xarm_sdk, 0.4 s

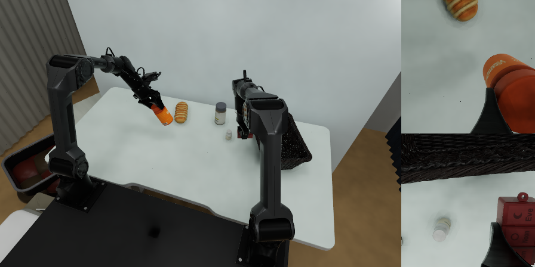R 425 -163 135, 4 -11 -99, -96 -29 0, 36. L 416 217 182, 18 -47 -86, -22 -88 43, 52. Camera -296 -210 846, 67 22 -72, 31 -95 1
right.set_servo_cartesian([425.4, -162.9, 134.7, -179.9, -6.8, -73.2])
right.set_gripper_position(304)
left.set_servo_cartesian([415.6, 216.9, 181.8, 153.4, -15.3, -6.5])
left.set_gripper_position(446)

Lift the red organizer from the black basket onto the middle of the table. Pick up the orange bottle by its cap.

right.set_servo_cartesian([406.7, -114.3, 107.6, -181.2, -6.4, -72.2])
right.set_gripper_position(259)
left.set_servo_cartesian([412.5, 206.9, 200.6, 146.0, -19.0, -5.4])
left.set_gripper_position(404)
